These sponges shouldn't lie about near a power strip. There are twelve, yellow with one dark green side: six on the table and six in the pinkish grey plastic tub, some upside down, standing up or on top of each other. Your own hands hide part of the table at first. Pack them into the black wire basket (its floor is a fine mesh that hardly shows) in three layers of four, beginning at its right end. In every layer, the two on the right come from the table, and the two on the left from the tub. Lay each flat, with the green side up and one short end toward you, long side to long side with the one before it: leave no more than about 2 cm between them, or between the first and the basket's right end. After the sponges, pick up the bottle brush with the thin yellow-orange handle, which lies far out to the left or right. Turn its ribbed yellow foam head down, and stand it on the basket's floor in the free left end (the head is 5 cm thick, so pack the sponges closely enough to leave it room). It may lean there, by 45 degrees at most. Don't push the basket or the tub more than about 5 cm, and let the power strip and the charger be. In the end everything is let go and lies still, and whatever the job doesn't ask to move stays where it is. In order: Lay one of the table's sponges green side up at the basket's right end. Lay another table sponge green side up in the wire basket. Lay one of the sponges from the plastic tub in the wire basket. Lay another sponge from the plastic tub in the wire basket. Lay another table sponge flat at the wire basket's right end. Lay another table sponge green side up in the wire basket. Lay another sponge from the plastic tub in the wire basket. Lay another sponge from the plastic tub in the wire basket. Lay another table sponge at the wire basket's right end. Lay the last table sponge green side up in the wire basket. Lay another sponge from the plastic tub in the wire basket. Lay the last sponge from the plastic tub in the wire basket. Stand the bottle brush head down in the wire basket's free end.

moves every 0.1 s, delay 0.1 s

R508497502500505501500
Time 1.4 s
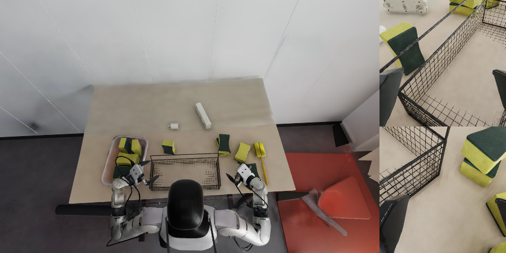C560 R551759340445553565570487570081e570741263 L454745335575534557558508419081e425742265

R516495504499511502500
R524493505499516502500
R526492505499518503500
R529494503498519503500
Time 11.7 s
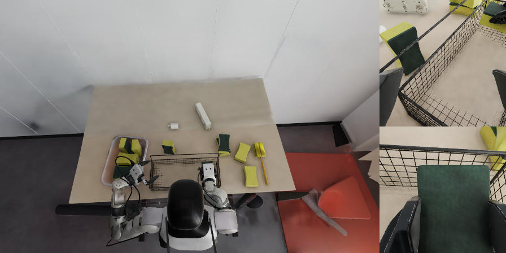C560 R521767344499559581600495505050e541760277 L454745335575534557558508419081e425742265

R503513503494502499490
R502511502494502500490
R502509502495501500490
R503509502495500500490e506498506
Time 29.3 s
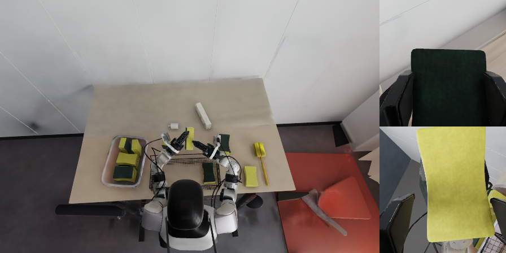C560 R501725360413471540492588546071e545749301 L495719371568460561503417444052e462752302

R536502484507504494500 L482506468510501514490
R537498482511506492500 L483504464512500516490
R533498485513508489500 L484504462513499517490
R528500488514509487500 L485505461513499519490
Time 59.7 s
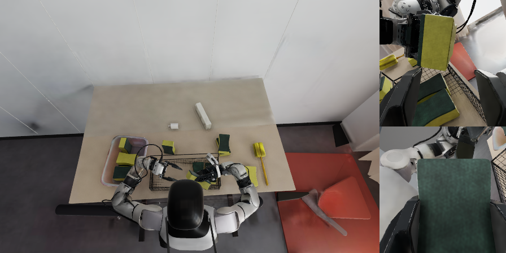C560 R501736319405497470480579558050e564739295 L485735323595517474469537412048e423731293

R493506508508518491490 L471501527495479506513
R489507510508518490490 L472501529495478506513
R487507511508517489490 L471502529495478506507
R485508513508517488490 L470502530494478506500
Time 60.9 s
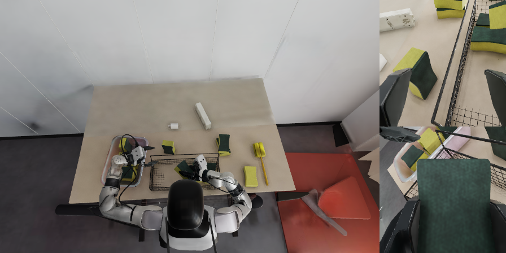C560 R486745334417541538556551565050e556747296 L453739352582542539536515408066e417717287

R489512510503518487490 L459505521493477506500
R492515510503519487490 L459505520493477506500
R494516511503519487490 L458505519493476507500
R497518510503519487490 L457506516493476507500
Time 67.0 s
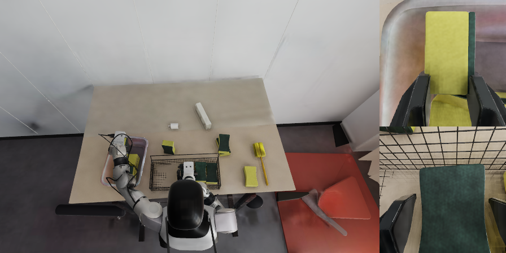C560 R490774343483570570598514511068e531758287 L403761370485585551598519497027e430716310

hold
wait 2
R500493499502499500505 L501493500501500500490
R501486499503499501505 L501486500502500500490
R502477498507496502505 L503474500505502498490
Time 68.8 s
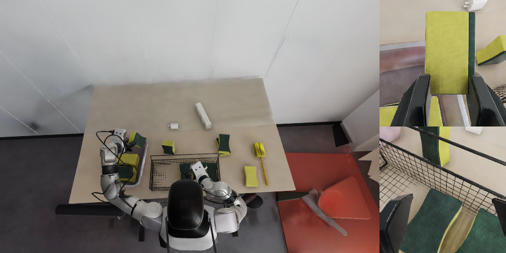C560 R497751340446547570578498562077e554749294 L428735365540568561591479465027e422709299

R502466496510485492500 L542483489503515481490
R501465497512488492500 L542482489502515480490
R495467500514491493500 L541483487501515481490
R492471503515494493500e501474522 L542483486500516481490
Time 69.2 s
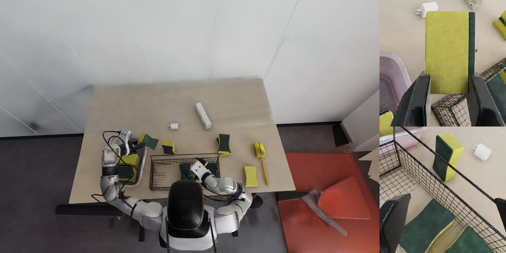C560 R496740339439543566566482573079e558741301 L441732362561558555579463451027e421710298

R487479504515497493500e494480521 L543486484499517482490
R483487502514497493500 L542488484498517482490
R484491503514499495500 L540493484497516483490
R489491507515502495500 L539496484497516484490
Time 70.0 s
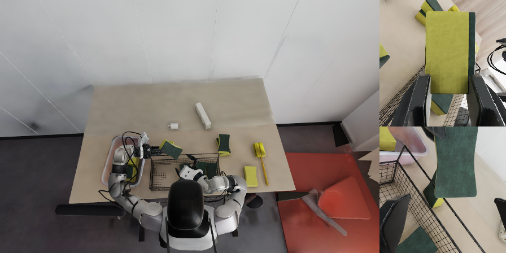C560 R487731339438530572556453568079e552734311 L468732352591534522539437434027e424718302

R503498504 L511501496499504496490
R504497505 L510500497500504496490
R504497505 L511501496500504495490
R503497504 L509502496499503496490
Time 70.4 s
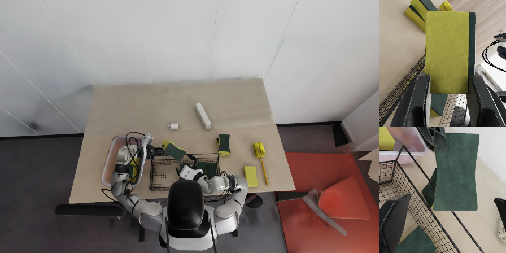C560 R487731339438530572556454568079e553733311 L471734351593532517535434433027e425720304

R502498503 L508501497499503496490
R501499502 L508499498500503496490
L508500497500503496490
L506500498499502497490
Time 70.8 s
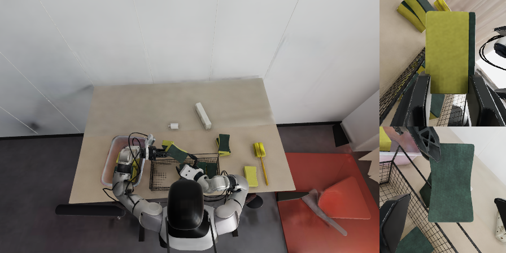C560 R488730340438530573557454568079e553733311 L473735350594530514531433433027e426722304

L505498498500502497490
L503497499
L501496500
L501496500
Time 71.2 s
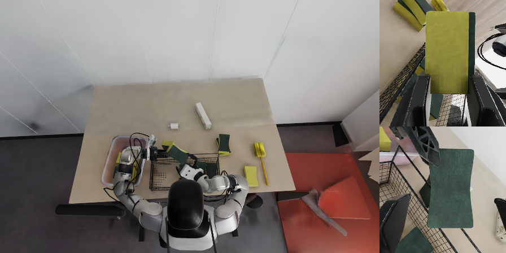C560 R488730340438530573557454568079e553733311 L475736350595529512529432432027e426722304

L501496500
L501496500
L501496500
L500497500
L500498501
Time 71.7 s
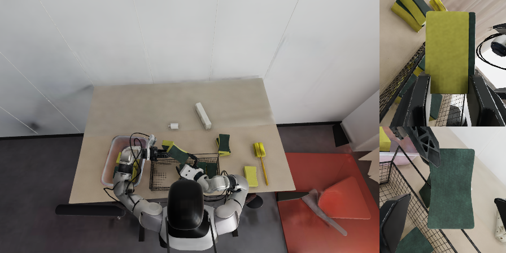C560 R488730340438530573557454568079e553733311 L475735349595528512528432432027e426723304

hold
hold
hold
hold
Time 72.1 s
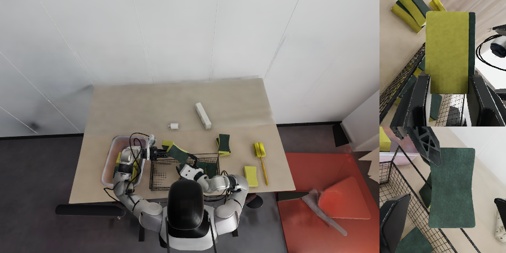C560 R488730340438530573557454568079e553733311 L475735350595528512528432432027e426723304

R498500505499499502500
R496500510498498504500
R497500514499497507500
R498500515500496508500
R500502510504494509500
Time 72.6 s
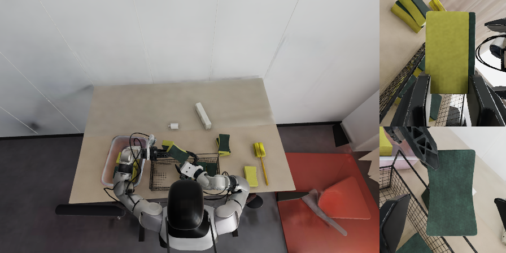C560 R486731343435528570558458570079e555734309 L475735350595527512528432432027e426723304

R501505503506492509500
R504505494510491509500
R505503488513491509500
R492499496512492507500
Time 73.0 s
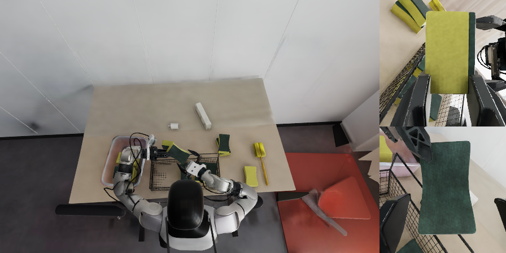C560 R489734345428518567557460572079e562738301 L475735350595527512528432432027e426723304

R480496506510494506500
R481498509505497503500
R486503509
R487503509
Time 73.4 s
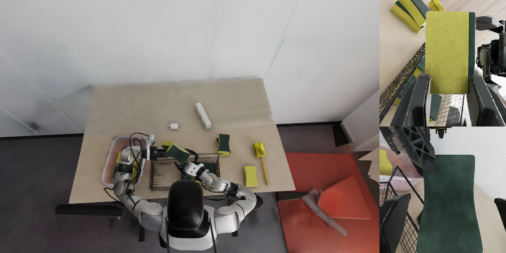C560 R484733347424506564556456570079e561740299 L475735350595527512528432432027e426723304

R487503508
R491503505
R492501503
R492500503
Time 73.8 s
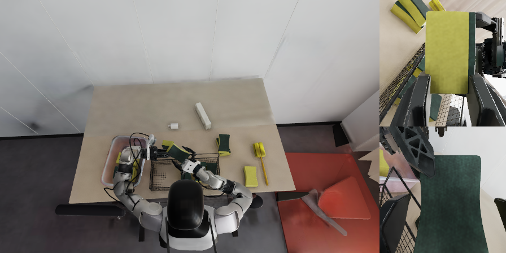C560 R481735351424507565556455570079e557741302 L475735350595527512528432432027e426723304

R491499502
R493500502
R493499501
R492499502
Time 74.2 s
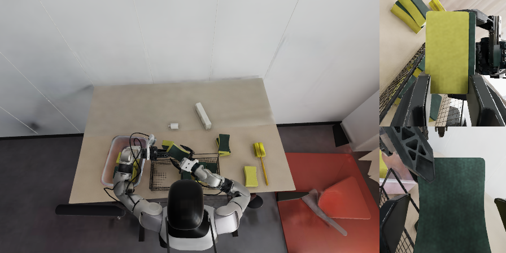C560 R479735352424507565556455570079e555741304 L475735350595527512528432432027e426723304

R493498500
R495499499500499501460
R497498498500499501460
R497497497500498501471
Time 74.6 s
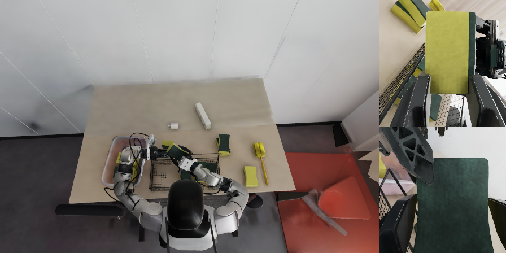C560 R477735353424507565556456570050e554742305 L475735350596527512528432432027e426723304

R498497497500499501486
R498497497500499501486
R498497497500499501486
R498497498
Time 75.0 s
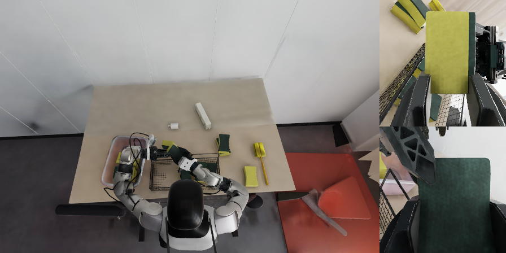C560 R477735353424507565556455570050e554742305 L475735350596527512528432432027e426723304

R498497498
R498498498
R499498498
R499498499
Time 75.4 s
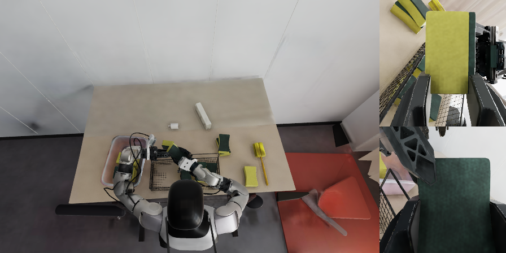C560 R477735353424507565556456570050e554742305 L475735350596527512527432432027e426723304

R499498499
R499498499
R499498499
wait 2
L500500500500500501522
L500500500500500501522
L500501500499500501515
R502504503
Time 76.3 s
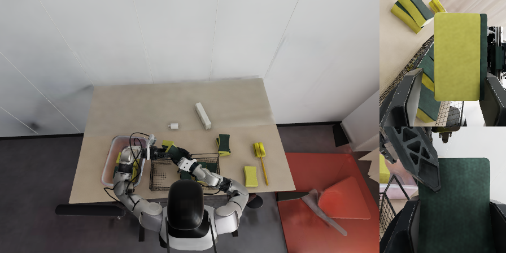C560 R476734352422505563555456571050e553741305 L475735350595528512528432432046e426722304

R503504503
R503504503
R502504503
R502503503 L493497499500499499500
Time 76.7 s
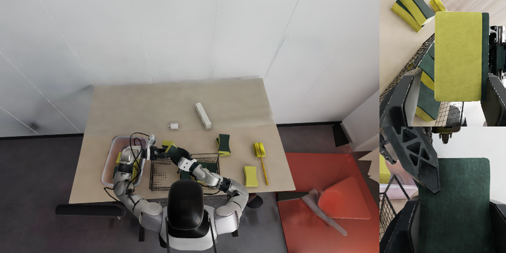C560 R476734352423505563555456571050e553741305 L475735350595528511528432432048e426722304

R502503502 L486495498501499498500
R506501496 L474493497503497499500
R511499490 L467492497504496501500
R518498482495499502490 L473496501509496506500
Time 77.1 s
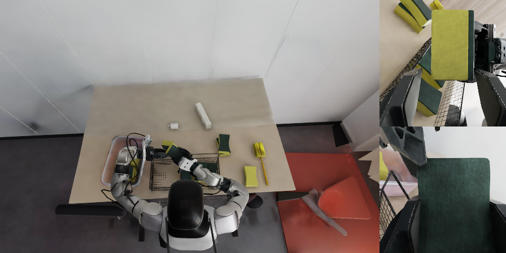C560 R479735352424507564555456570050e556741303 L467733349595528515530434432048e424720302

R521497477492497504490 L482500506513497510500
R521499475487495507490 L493506510516500513500
R518500475485493508490 L499508513517501515500
R514500477482493509490 L503510515517503515500
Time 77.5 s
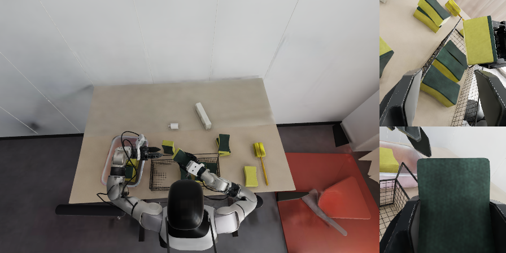C560 R487736344421512560555469578050e563740296 L463734352590538522540451423048e423719300

R512501479481494508490 L507511516517504515500
R507501481479496507490 L507511517517505516514
R504503482478498505490 L507511517517506517514
R498505484476501503490 L507511517516507517512
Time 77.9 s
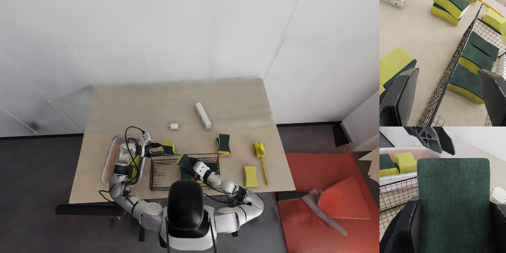C560 R490736338418517554553490584050e567738292 L465737357584548526542472414057e424719302

R495508486476503502490 L506512517515507517506
R488510489476504501490 L505511517514508518500
R485513491476505499490 L503511517514508518500
R481519496477507497490 L501511516513509518500
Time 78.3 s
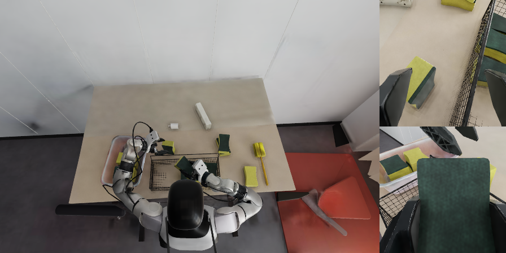C560 R487737335419529551557516580050e563738297 L468741364575561528535499406066e427718307

R480526500477510494490 L501511515512510518500
R477531504479512493490 L500511513510511518500
R477535506481514491490 L499512512509511519500
R478536506484515490490 L497512510508511519500
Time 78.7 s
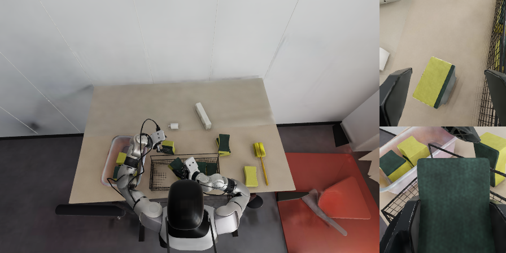C560 R478744336429546553569530566050e552741306 L468744368564572527521518404066e431717311

R480534505487515489490 L496511508506511518500
R488524503491510492490 L496508505504508513500
R490520503493510493490 L496506504502507512500
R490518503495510494490e475508497 L496505503502507512500
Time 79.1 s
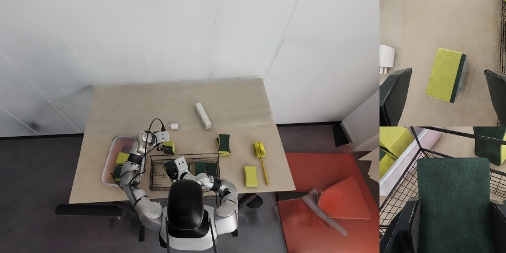C560 R473752337441559555579531553050e540744308 L467747370554580525508525404066e434716313

R487516501495509495490e473508496 L497505503502507511500
R491515502497508494490 L496504502501506510500
R493514501497507494490 L497502502500505509500
R493511499498505496490 L497501502500504508500
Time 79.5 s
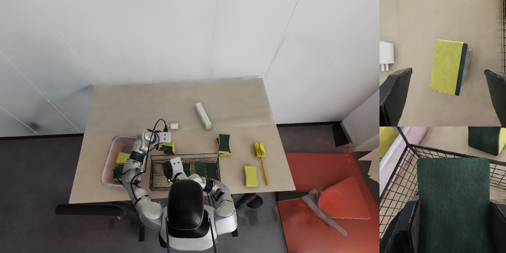C560 R469757338451565558586529542050e533746308 L466749371546586523497527404066e436715315

R494508499499504497490 L497502501500503507500
R494507499499504497490 L497502501500503506500
R495505499500502498490 L499500501500502504500
R497503499 L497499501499503508500
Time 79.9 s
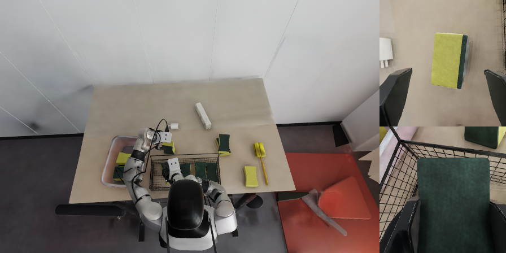C560 R467760338457569559590526535050e529746307 L464749371539590521491526404066e438713317

R498501498 L495498501498504511500e509486505
R498501498 L495499501498503509500e507487504
R498501498 L497502499498501505500
R498501498 L500503498
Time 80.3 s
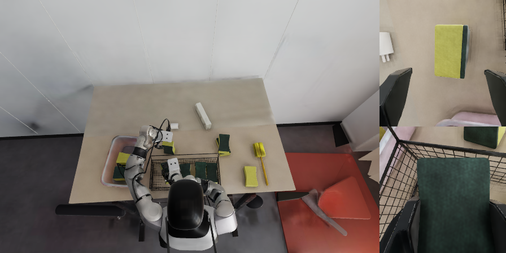C560 R467760338457568559590526535050e528747307 L462749371530594518485523404066e440710318

R498500498 L502500500
L502498501
L502498501
L502499501
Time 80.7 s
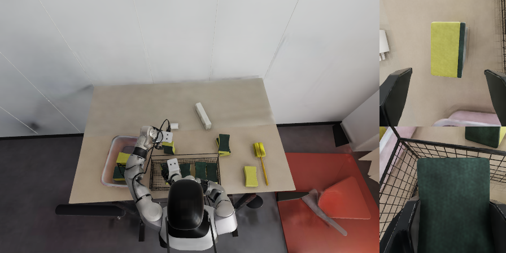C560 R467761338457568559590526536050e528747307 L462749371530594518486523404066e440710318

hold
hold
hold
hold
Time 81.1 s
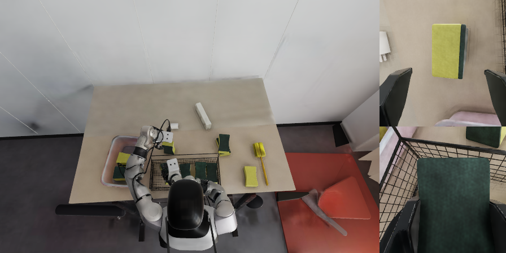C560 R467760338457568559590526536050e528747307 L463749371530594518485523404066e439710317

hold
R502507503498504499490 L502500500502499495500
R505515506496508498490 L504500499504498490500
R508521507495512497490 L505500498505497485500
R509524507495513497490 L507498498506496484500
R509522506496512497490 L505498500501498491500
